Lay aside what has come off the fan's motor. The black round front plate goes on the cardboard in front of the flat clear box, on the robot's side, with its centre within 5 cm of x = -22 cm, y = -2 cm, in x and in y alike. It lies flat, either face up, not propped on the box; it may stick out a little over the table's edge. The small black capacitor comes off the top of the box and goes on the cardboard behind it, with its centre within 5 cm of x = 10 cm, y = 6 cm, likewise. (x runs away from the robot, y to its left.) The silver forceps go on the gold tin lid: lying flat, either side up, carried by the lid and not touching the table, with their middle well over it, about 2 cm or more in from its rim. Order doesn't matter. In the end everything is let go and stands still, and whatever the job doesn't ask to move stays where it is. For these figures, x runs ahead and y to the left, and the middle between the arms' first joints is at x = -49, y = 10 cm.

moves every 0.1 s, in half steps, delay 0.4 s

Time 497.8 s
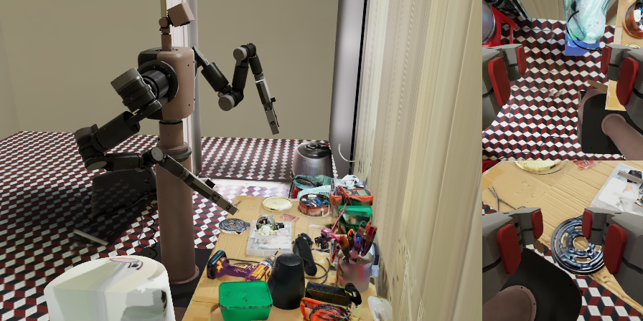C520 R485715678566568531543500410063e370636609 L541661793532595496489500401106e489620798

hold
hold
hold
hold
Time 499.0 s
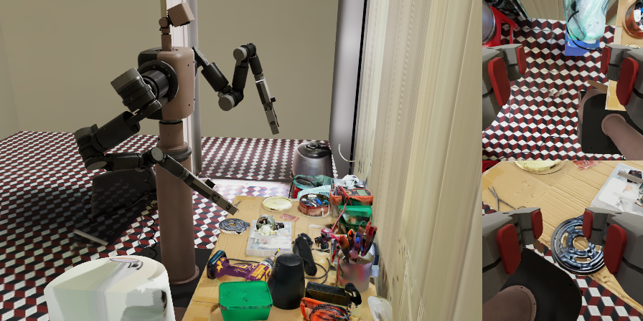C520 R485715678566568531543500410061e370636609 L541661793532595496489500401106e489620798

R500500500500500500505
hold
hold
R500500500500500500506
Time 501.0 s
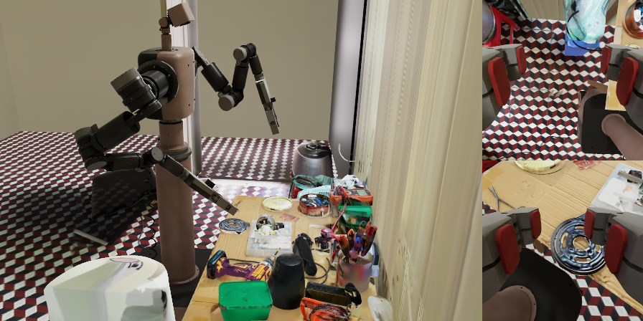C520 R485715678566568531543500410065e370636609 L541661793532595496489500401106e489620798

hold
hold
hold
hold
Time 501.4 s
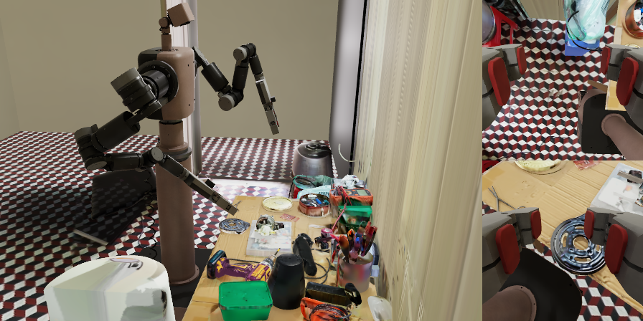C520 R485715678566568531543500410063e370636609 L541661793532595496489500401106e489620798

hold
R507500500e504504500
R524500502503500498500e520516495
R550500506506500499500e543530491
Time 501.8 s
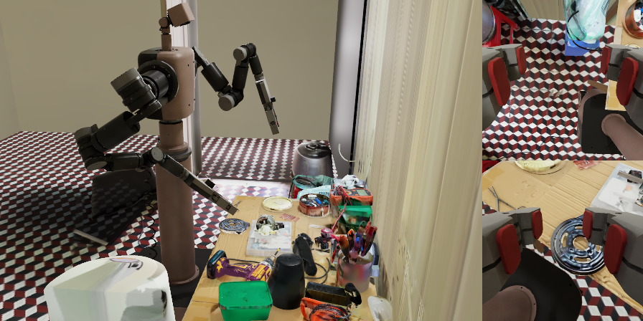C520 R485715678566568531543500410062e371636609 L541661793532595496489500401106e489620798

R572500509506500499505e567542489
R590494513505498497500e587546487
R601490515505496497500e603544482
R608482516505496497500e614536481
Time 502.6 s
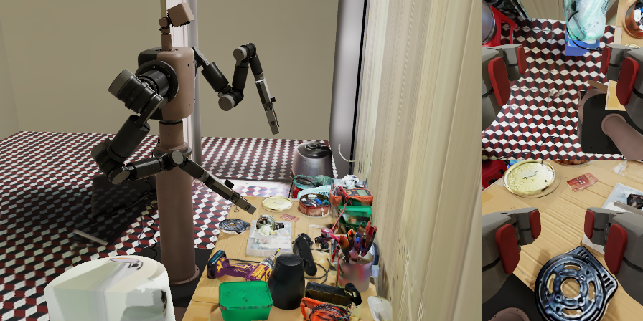C520 R507715681566566536544505410065e393646605 L541661793532595496489500401106e489620798

R579464505497492499500e606484483
R564468502497494499500e584482486
R548474500497496499500e564482491
R527482498e536488495
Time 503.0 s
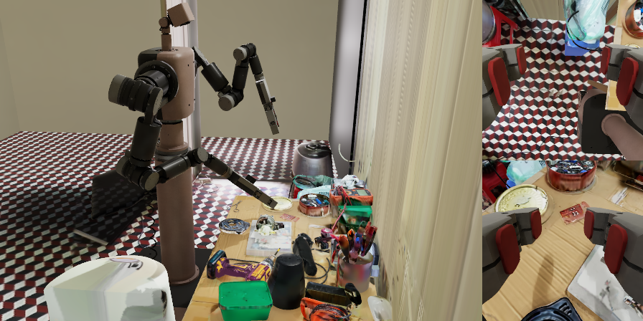C520 R528709684564565541549506413063e418649600 L541661793532595496489500401106e489620798

R511492498e513496499
hold
hold
hold
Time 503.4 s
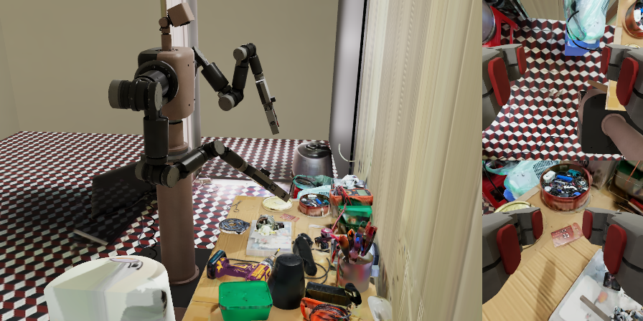C520 R540703685563565543553505415063e434646598 L541661793532595496489500401106e489620798

hold
hold
R504506495497500502500e513496502
R515522482491502508500e530490508
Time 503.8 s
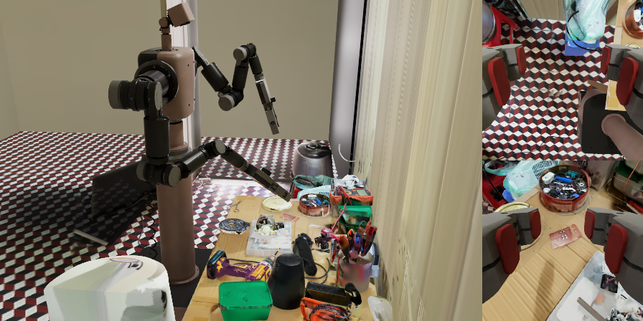C520 R541703685563565543553504415066e436646597 L541661793532595496489500401106e489620798

R528538465486504512500e548482516
R537546451480506518505e566470522
R537548440477508525500e581458532
R528538436477508527500e584446534
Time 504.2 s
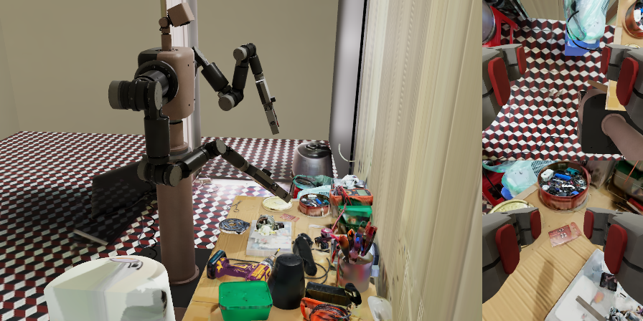C520 R541705684561568541553504415063e438645598 L541661793532595496489500401106e489620798

R514522436477508532505e588434537
R498502444481506534500e582424538
R481484455484504532500e572422537
R469472470487504530500e559424535
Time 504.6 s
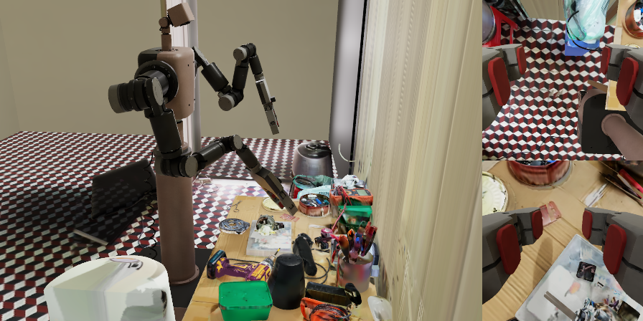C520 R547716672550582527549499413063e452638603 L541661793532595496489500401106e489620798

R465468483490502527500e546432531
R467468491494500522500e533444525
R479478496498500513500e517468513
R495492499e505490504
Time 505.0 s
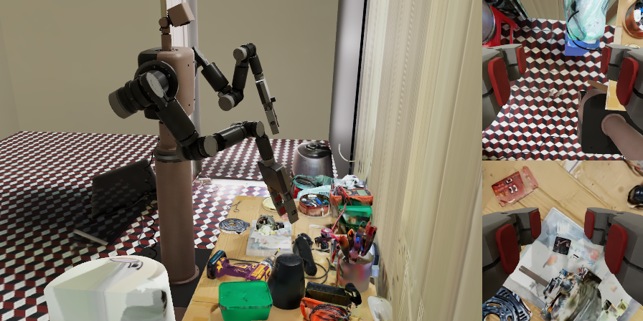C520 R544717661528595512545498411066e467623610 L541661793532595496489500401106e489620798

hold
hold
hold
hold
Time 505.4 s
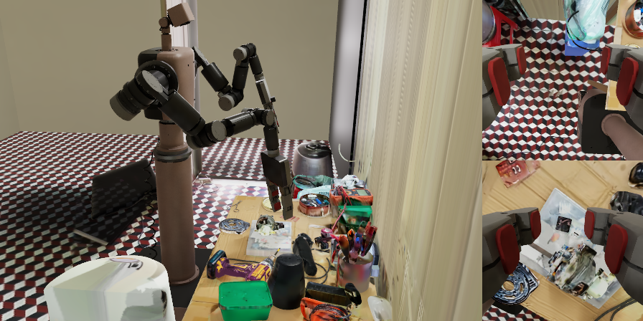C520 R539712658516598509545501411063e474613614 L541661793532595496489500401106e489620798

hold
hold
hold
hold
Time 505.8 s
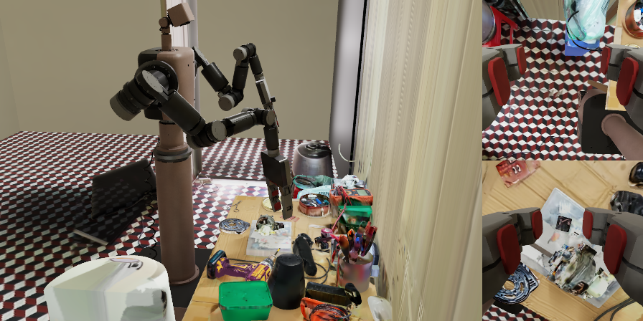C520 R538711658516598509545501411063e474613614 L541661793532595496489500401106e489620798

hold
hold
hold
hold
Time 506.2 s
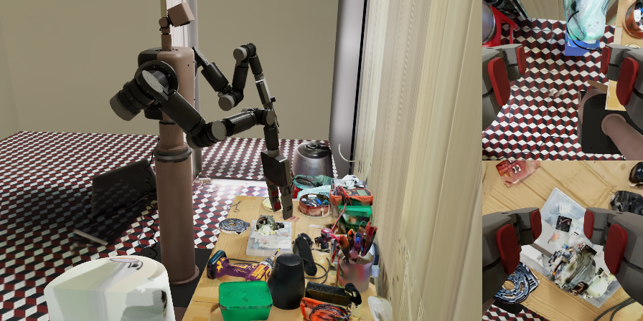C520 R538711658516598509545501411065e474613614 L541661793532595496489500401106e489620798

hold
hold
R500500500500500500505
hold
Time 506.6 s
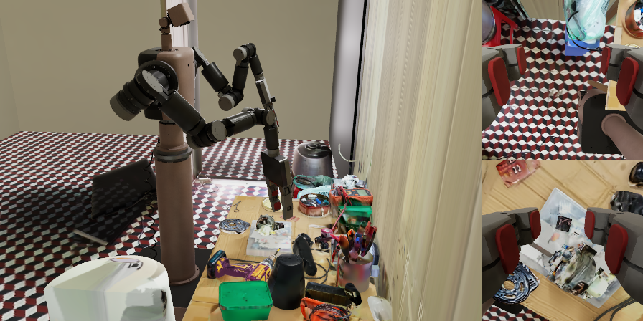C520 R538711658516598509545501411064e474613614 L541661793532595496489500401106e489620798

hold
R500500500500500500505
hold
R500512500499500498478
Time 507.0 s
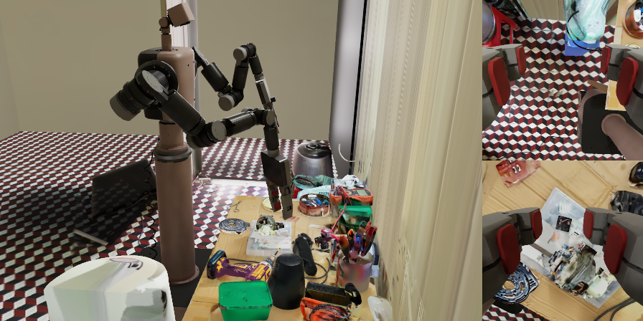C520 R538712658516598509545501411062e474613614 L541661793532595496489500401106e489620798

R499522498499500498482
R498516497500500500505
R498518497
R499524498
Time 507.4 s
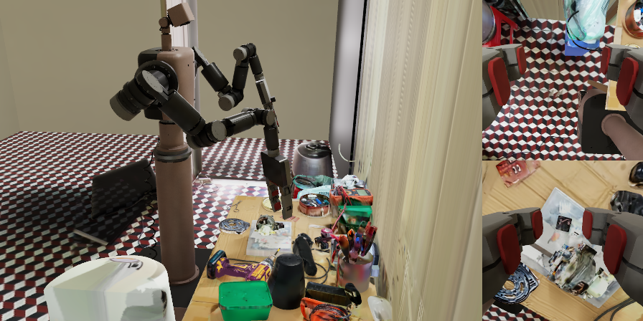C520 R538712658516598509545501411047e474614614 L541661793532595496489500401106e489620798

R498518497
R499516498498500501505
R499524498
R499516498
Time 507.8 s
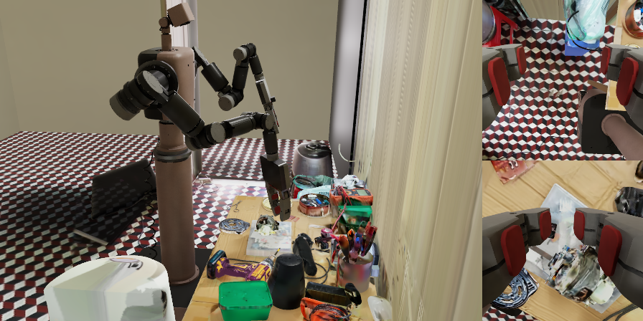C520 R538716658516598509545501411037e473615614 L541661793532595496489500401106e489620798

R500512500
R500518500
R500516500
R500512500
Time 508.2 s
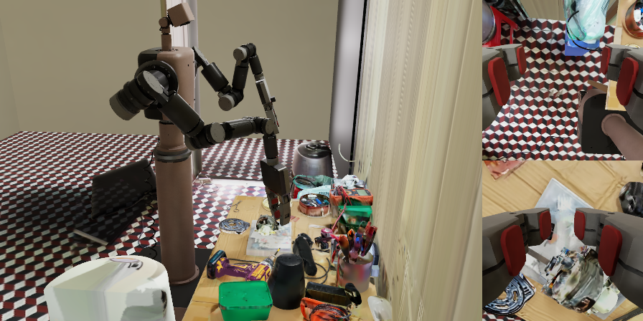C520 R538720658515599508545500411038e472615615 L541661793532595496489500401106e489620798

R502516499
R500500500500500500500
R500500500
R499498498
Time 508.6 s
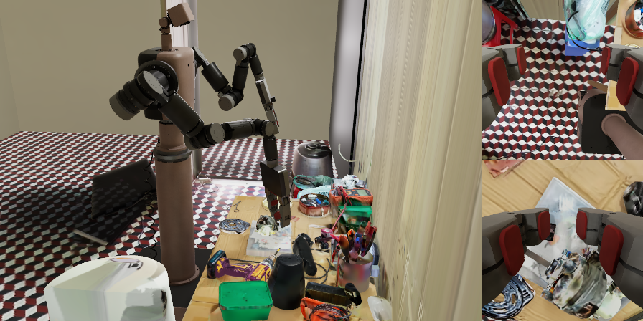C520 R538721658516598508546500411041e472616616 L541661793532595496489500401106e489620798

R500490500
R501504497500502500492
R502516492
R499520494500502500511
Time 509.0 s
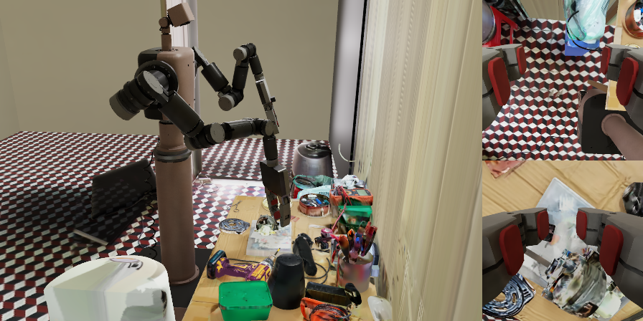C520 R537722659515598509546501411042e472616616 L541661793532595496489500401106e489620798

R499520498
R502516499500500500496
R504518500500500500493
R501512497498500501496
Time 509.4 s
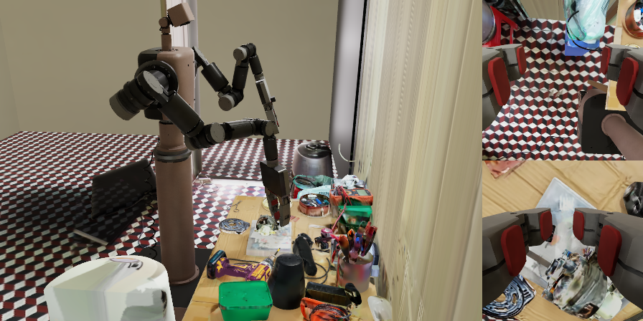C520 R537722659515598509545501411031e472616616 L541661793532595496489500401106e489620798

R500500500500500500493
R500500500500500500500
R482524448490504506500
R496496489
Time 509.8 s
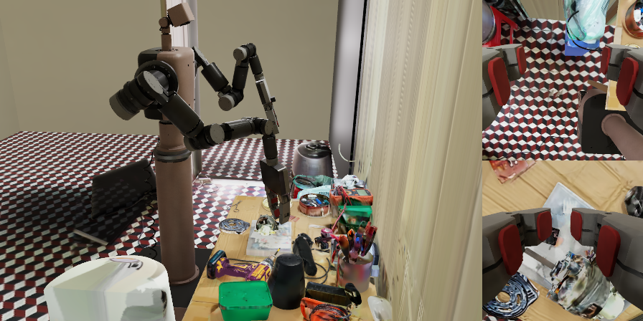C520 R538722660516598510545502411021e472616615 L541661793532595496489500401106e489620798

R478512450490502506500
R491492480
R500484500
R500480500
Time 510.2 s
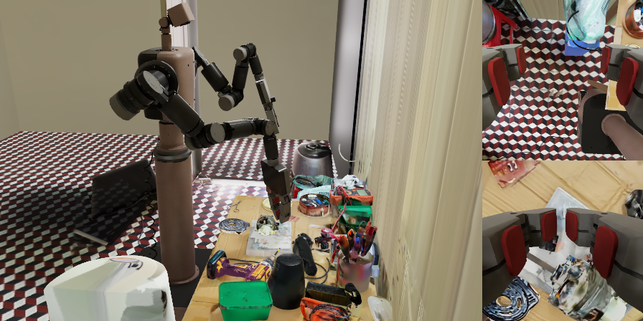C520 R538722659516598510544502410016e472615616 L541661793532595496489500401106e489620798

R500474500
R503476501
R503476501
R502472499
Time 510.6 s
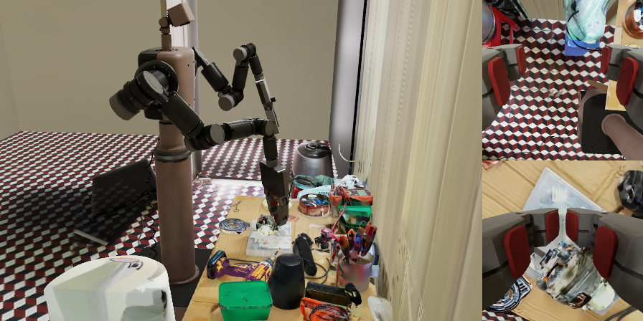C520 R536721655514599506544499410017e472616614 L541661793532595496489500401106e489620798

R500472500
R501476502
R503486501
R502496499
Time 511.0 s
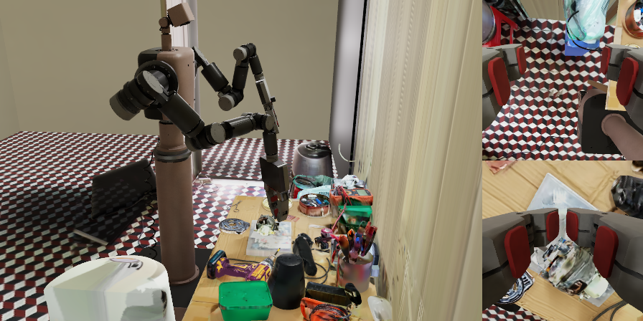C520 R536716655514599506544499410017e473615613 L541661793532595496489500401106e489620798

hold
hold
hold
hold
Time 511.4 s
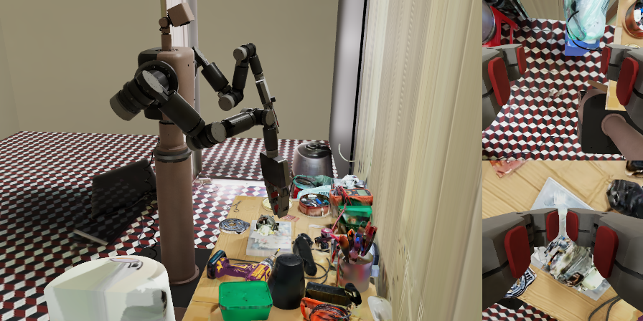C520 R536712655514599506544499410017e473614613 L541661793532595496489500401106e489620798

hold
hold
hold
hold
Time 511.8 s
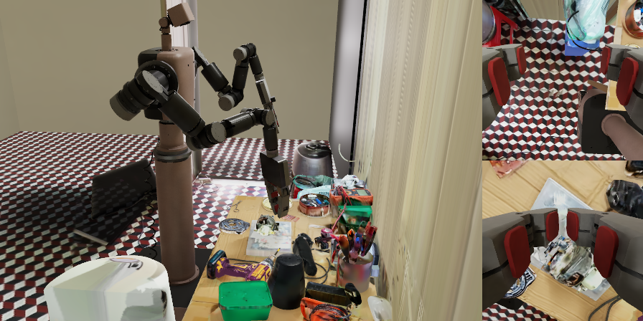C520 R536712655514599506544499410018e473614613 L541661793532595496489500401106e489620798

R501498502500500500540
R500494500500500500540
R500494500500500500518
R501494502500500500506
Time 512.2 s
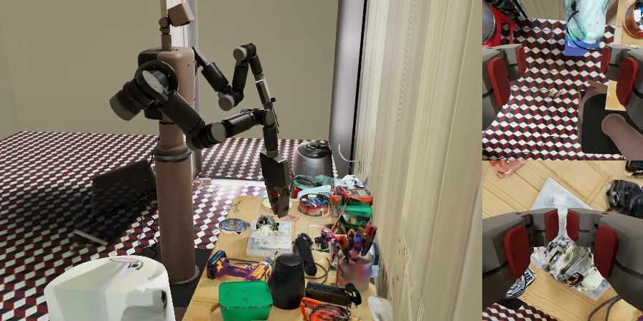C520 R536712655514599506544499410019e474614613 L541661793532595496489500401106e489620798

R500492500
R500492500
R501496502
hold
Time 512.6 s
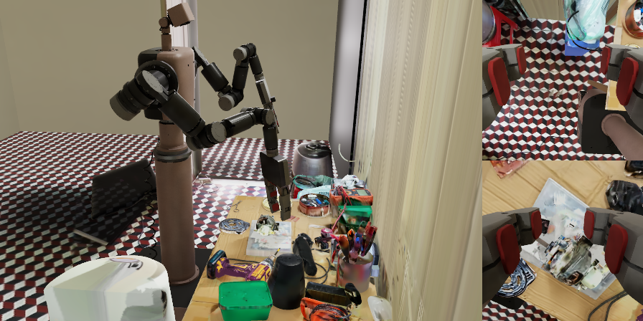C520 R536711655514599506544499410063e474614613 L541661793532595496489500401106e489620798

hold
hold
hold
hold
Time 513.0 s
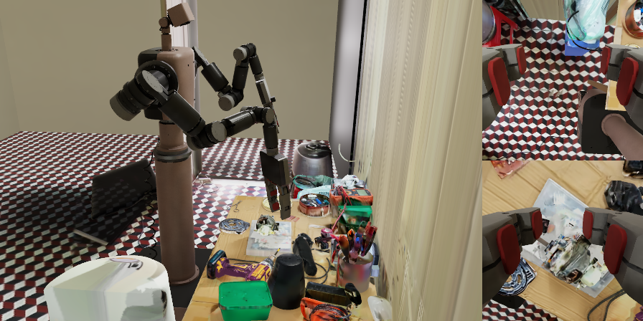C520 R536710655514599506544499410063e474614613 L541661793532595496489500401106e489620798

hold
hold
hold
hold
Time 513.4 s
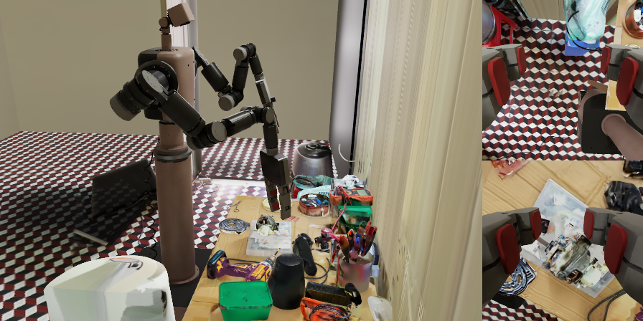C520 R536710655514599506544499410065e474614613 L541661793532595496489500401106e489620798

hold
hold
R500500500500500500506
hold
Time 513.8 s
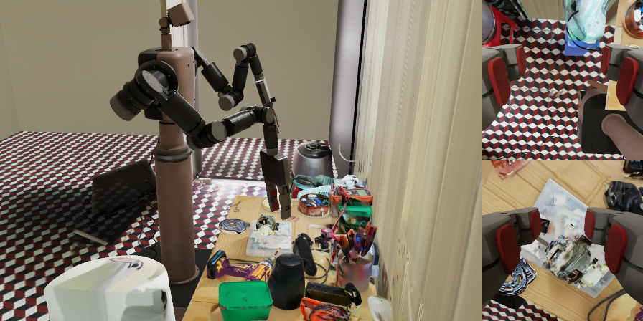C520 R536710655514599506544499410065e474614613 L541661793532595496489500401106e489620798

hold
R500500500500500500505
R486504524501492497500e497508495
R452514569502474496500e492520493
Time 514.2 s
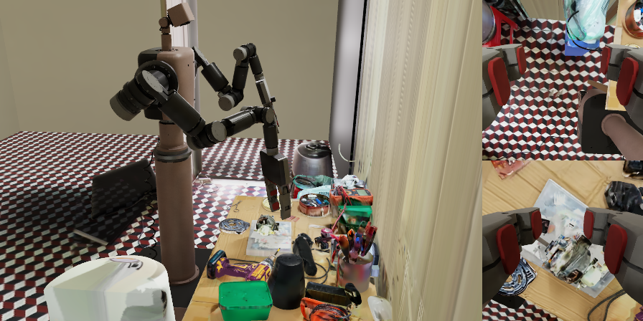C520 R536710655514599506544499410062e474614613 L541661793532595496489500401106e489620798

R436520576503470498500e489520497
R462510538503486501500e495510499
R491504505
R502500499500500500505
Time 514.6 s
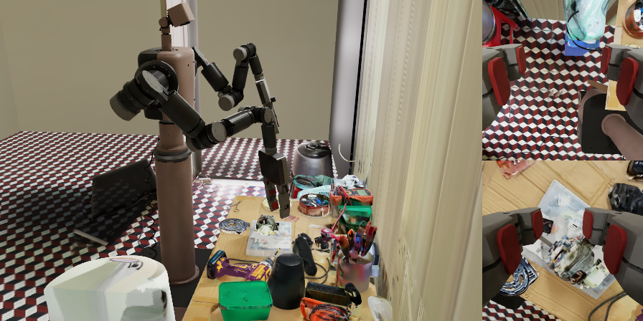C520 R534710659515599507548499413063e474614612 L541661793532595496489500401106e489620798

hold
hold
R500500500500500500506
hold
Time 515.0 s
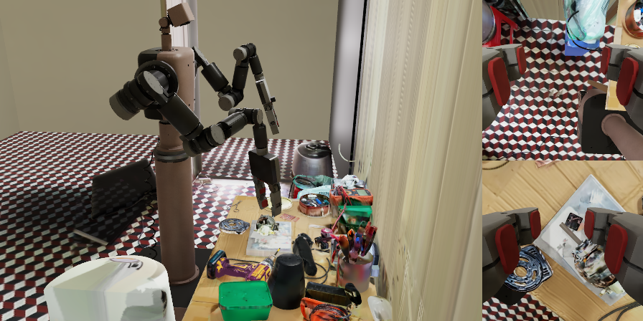C520 R527712667514599510557501418065e472617612 L541661793532595496489500401106e489620798

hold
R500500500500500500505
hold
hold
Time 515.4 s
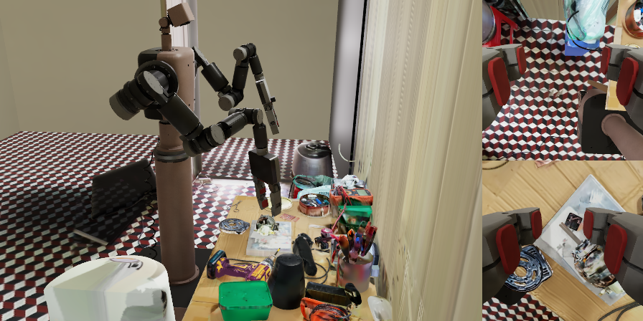C520 R527712667514599510557501417062e472617612 L541661793532595496489500401106e489620798

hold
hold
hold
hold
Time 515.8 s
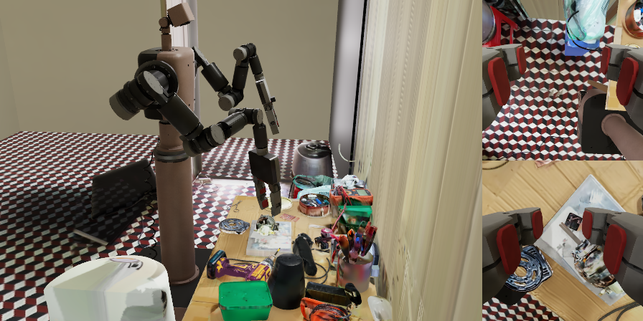C520 R527712667514599510556501417063e472617612 L541661793532595496489500401106e489620798

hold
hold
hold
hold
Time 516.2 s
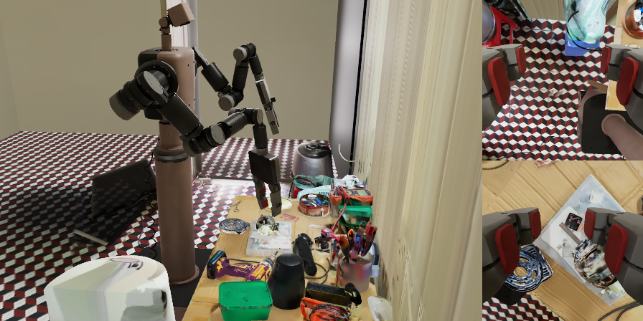C520 R527712667514599510556501417065e472617612 L541661793532595496489500401106e489620798

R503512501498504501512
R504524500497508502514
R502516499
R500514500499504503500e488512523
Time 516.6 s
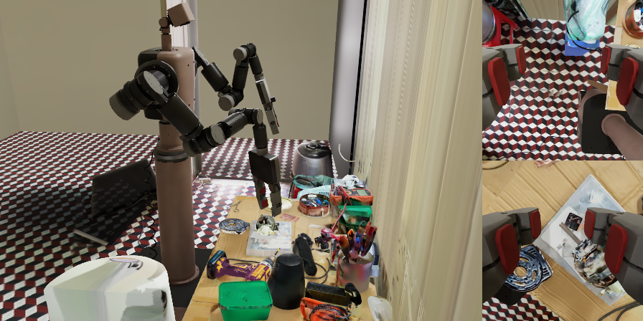C520 R527712667514599510556501417064e472617612 L541661793532595496489500401106e489620798

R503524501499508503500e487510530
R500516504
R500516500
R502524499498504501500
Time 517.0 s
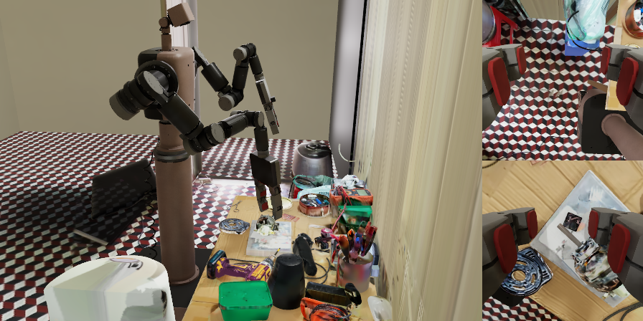C520 R528716666513599508553500415074e472616615 L541661793532595496489500401106e489620798

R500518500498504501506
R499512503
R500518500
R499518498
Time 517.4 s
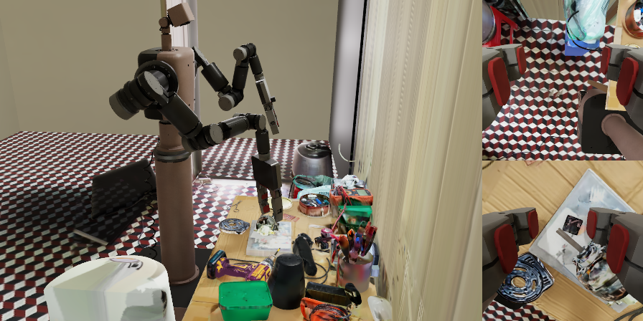C520 R528720666512599507550500413075e471617618 L541661793532595496489500401106e489620798

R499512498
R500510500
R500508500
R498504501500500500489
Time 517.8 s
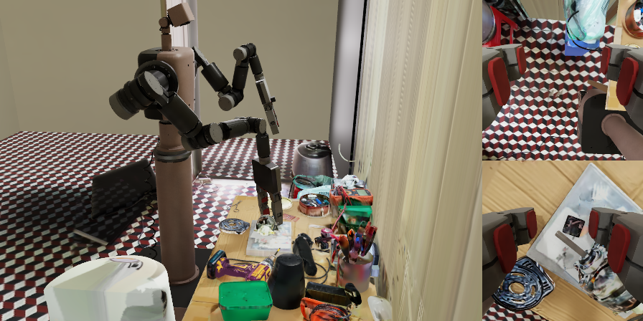C520 R528723667512599507549500413075e470617620 L541661793532595496489500401106e489620798

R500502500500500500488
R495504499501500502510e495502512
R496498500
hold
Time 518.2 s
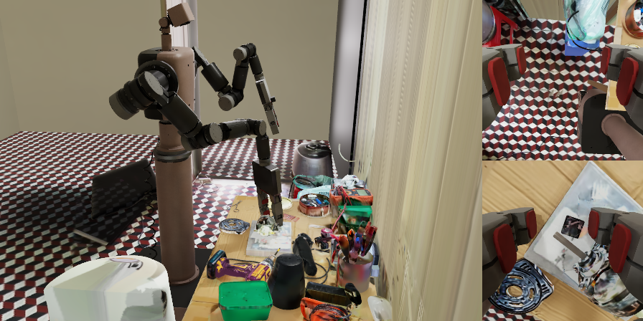C520 R529725666513599507548500413065e470617620 L541661793532595496489500401106e489620798

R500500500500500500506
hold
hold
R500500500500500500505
